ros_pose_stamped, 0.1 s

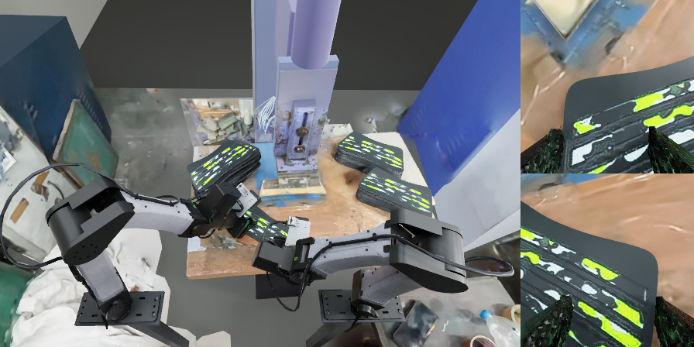R 164 -132 17, 67 -1 -74, -15 -98 -11, 59. L 249 -14 15, 40 -53 -75, -78 -62 3, 59. Camera -176 -43 853, 57 -1 -82, -1 -100 0
right_pose: {position: {x: 0.1644, y: -0.1320, z: 0.0172}, orientation: {x: -0.929, y: 0.090, z: -0.357, w: 0.027}}
right_gripper: {position: 0.0586}
left_pose: {position: {x: 0.2488, y: -0.0142, z: 0.0148}, orientation: {x: 0.845, y: -0.401, z: 0.313, w: 0.168}}
left_gripper: {position: 0.0592}

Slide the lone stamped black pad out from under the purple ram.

right_pose: {position: {x: 0.1576, y: -0.1234, z: 0.0107}, orientation: {x: -0.939, y: 0.007, z: -0.332, w: 0.085}}
right_gripper: {position: 0.0590}
left_pose: {position: {x: 0.2038, y: -0.0015, z: 0.0045}, orientation: {x: 0.892, y: -0.325, z: 0.277, w: 0.149}}
left_gripper: {position: 0.0586}
